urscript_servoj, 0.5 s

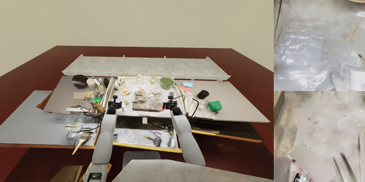R joints 7 -9 1 98 -1 -40 0, 591 -277 382, 78 -6 -62, 3 -99 14, 89. L joints -5 8 0 -96 -1 41 0, 598 292 380, 77 10 -63, -1 -99 -16, 89. Torso joints -170. Base. Camera 160 60 1114, 63 0 -77, 0 -100 0
servoj([0.1138, -0.1520, 0.0175, 1.7059, -0.0147, -0.6900, -0.0080]) # right
rq_move(2) # right
servoj([-0.0918, 0.1416, 0.0038, -1.6827, -0.0191, 0.7107, -0.0025]) # left
rq_move(3) # left
set_torso([-0.170])
set_base([0.000, 0.000, 0.0000])

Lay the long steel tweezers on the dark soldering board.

set_base([0.025, 0.002, 0.0000])
